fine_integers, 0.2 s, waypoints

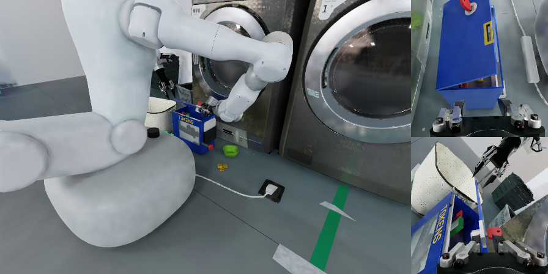R 416 -29 324, 38 89 -26, 66 -6 75, 19. L 447 256 311, 0 -50 -86, -100 0 0, 50. Camera -395 -740 728, 67 56 -49, 64 -77 0
41630,-2948,32372,-12242,-20267,-17901,1880,44654,25627,31122,19271,-19190,5189,4999

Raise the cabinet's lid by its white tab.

45984,-2847,36785,-14383,-17827,-15723,1893,44651,25643,31126,19258,-19185,5200,5034
